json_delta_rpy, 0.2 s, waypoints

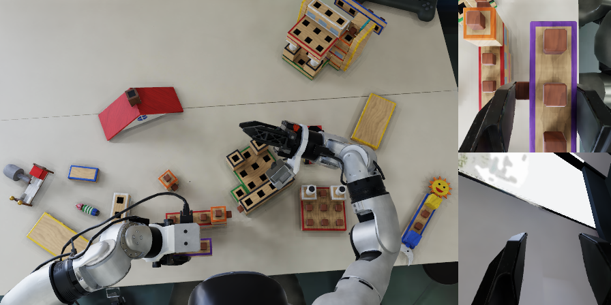R 347 -42 234, 24 94 26, -54 -9 84, 44. L 165 88 106, 0 -50 -86, -100 2 -1, 42. Camera 69 12 950, 31 -2 -95, -8 -100 0

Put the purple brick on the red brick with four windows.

{"right": {"position": {"x": 0.0, "y": 0.2, "z": 0.1}, "grip": 0.53}, "left": {"position": {"x": 32.2, "y": 3.2, "z": -6.5}, "rotation": {"roll": -0.4, "pitch": -0.6, "yaw": 0.1}, "grip": 0.34}}
